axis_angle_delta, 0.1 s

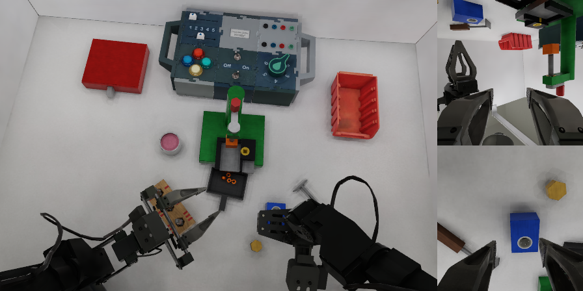R 195 -140 95, 1 0 -100, 0 100 0, 45. L 221 33 175, 58 -79 -22, 81 58 5, 45. Camera 154 16 774, 29 1 -96, 9 -100 1

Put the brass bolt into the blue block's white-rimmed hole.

right position: -2.2 2.6 -1.5; rotation: -0.07 0.07 1.00 6.7; gripper: 4.4
left position: 1.9 3.4 0.8; rotation: -0.01 0.06 1.00 7.1; gripper: 4.6
